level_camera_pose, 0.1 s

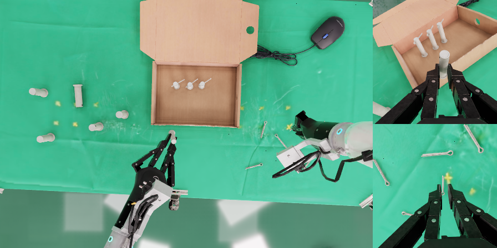R 291 824 -50, -1 100 0, -60 -1 80, 11. L -52 778 -72, 39 43 82, 80 28 -53, 13. Camera 871, -1 100 -4, 100 1 0
R573706238499600500440499580011 L487695232539543582580528447013

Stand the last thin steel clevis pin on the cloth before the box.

R573706238499600500440499580010 L499699224531550581592506461000
